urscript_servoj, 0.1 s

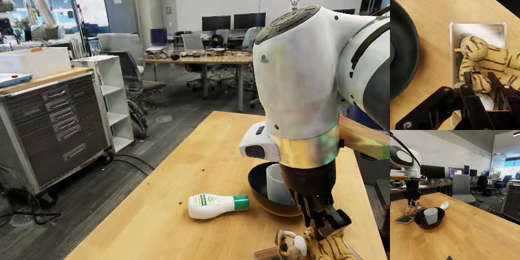R joints 10 6 5 -144 -10 135 -14, 379 88 98, -23 -17 -96, -61 79 1, 22. Camera 425 440 433, 41 -81 -42, -90 -43 -5
servoj([0.1794, 0.1097, 0.0885, -2.5218, -0.1771, 2.3643, -0.2427])
rq_move(188)

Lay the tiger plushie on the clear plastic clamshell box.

servoj([0.1771, 0.1132, 0.0875, -2.5294, -0.1803, 2.3956, -0.2406])
rq_move(70)
